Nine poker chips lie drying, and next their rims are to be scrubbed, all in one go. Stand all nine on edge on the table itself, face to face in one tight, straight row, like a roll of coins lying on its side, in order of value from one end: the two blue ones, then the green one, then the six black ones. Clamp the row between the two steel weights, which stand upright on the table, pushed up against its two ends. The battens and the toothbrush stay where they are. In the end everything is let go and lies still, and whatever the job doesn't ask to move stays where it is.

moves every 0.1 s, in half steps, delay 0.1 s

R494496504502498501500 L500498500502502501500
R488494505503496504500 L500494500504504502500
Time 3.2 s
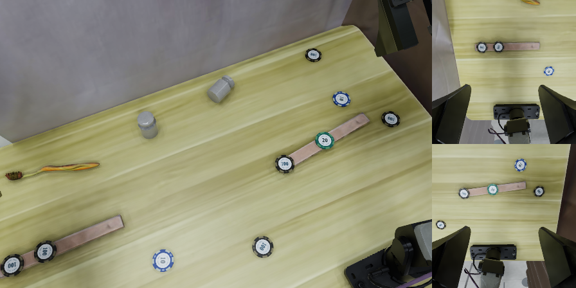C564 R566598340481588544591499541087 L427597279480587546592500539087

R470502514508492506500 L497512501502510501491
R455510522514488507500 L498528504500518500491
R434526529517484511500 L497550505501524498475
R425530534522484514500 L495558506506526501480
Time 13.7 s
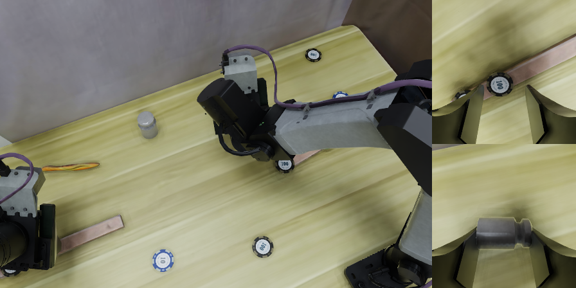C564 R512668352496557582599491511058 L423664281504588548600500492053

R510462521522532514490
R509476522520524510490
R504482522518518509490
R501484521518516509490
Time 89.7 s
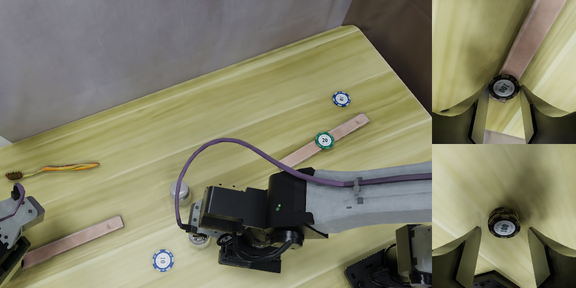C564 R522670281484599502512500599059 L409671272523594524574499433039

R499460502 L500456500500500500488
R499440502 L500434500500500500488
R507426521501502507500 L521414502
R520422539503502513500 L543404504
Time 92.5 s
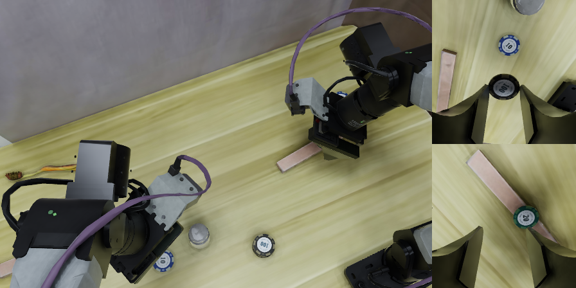C564 R554660328459591503516504599054 L473649274523596517571496429039

R501494552512494517500 L563484523512490499490
R494494539512492515500 L561486526513486497490
R486496529513492513500 L568488530513486497490
R487506525510494512500 L589488532513490497490
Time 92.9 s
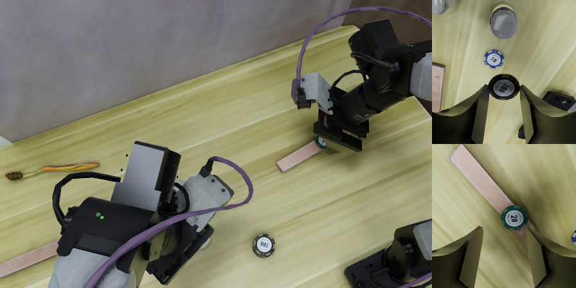C564 R556663332456590503515504599054 L483650274522596517571497429039

R490506520508496511500 L571484533513490497490
R492504512504498509500 L570482540515486496490
R495498506504498511500 L579480542518486496490
R495496506502498510500 L598484541519490494490
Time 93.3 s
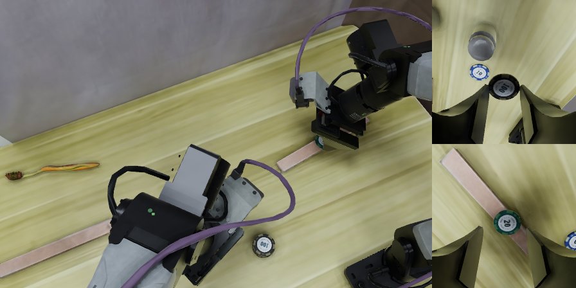C564 R555664335455589505514501599054 L493652274520597516571497430039

R494496504502498510500 L578480537517490493490
R494498504503498508500 L576484541518488491490
R495498502501498507500 L582488541518488491490
L596494540515492492490
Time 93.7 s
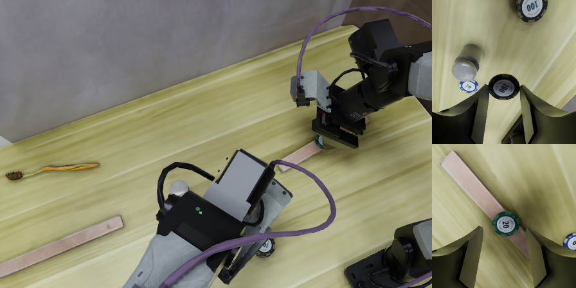C564 R555664335453588505513501599054 L503654275519597516571498430039

L583490535515492492490
L567494536516490490490
L554498536517490488490
L553504533516492490490
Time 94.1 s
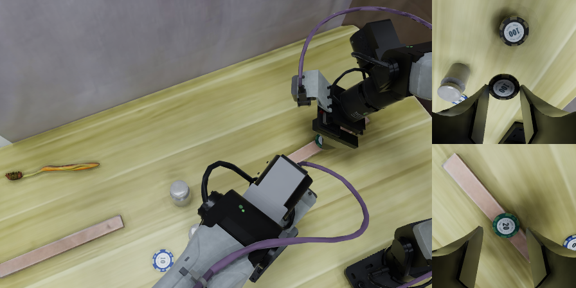C564 R555664335451587505513501599054 L512657275518597517571498430039

L551504532514494489490
L545502527513494491490
L535500524513494491490
L529500523513496491490
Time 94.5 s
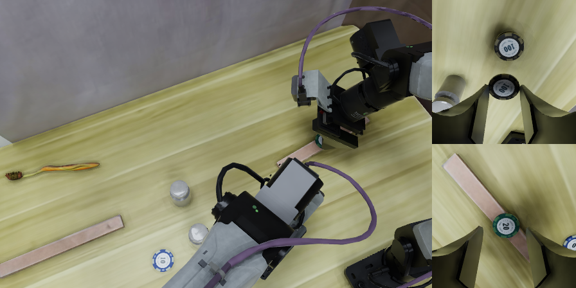C564 R555664335451587505513501599054 L516660277519596518572499431039

L523504521513496493490
L519510516510496494490
L520512514509496496490
L520506514509496496490
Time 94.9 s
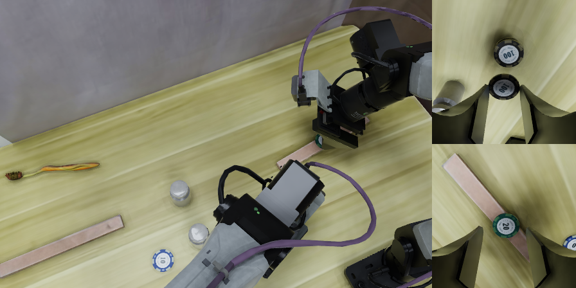C564 R555664335451587505513501599054 L517662278520596519572499431039

L521498517510496494490
L519494516510496494490
L518492513510496494490
L516492513510496494490
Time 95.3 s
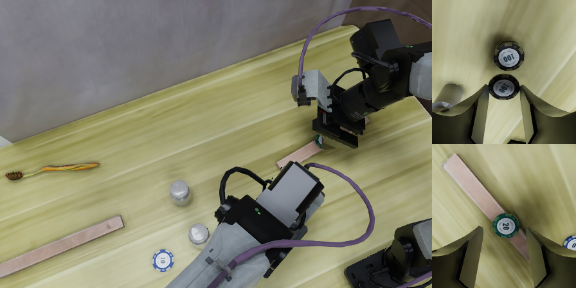C564 R555664335451587505513501599054 L518663278520596520573499431039

L516492513509496496490
L514492512507498495490
L511492510506498496490
L507492508
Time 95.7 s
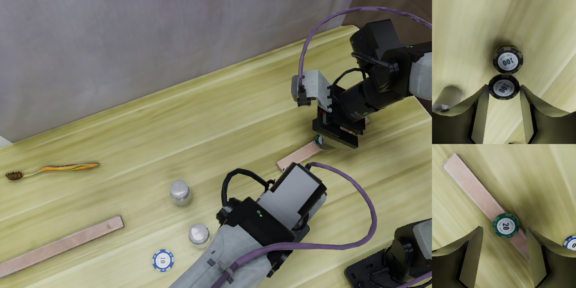C564 R555664335451587505513501599054 L519663279521595522573500432039

L504494504
L504494502
L504494502
L502494501
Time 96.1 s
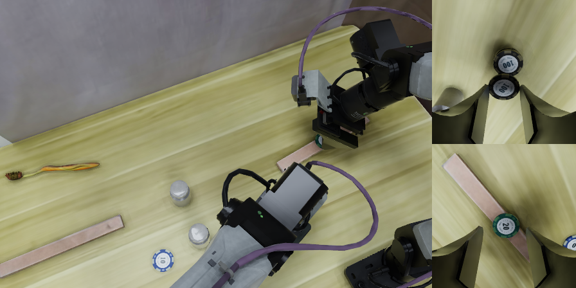C564 R555664335451587505513501599054 L519663279521595523574500433039

L502494501
L502494501
L502494501
L502494501
L502494501
L501494503
L501496503
L512496508
L521496513
R505510503 L524502514
R508518502 L518516509
R510522503 L510530503494500504490
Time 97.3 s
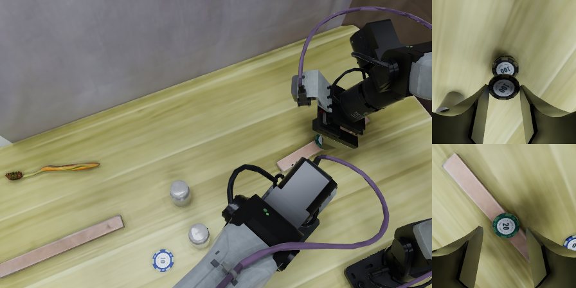C564 R555664335451587505513501599054 L523660282524594526573500432039

R509526500 L504536502494500504490
R507524499 L504534502
R505524498 L504534502
R503522499 L502538501
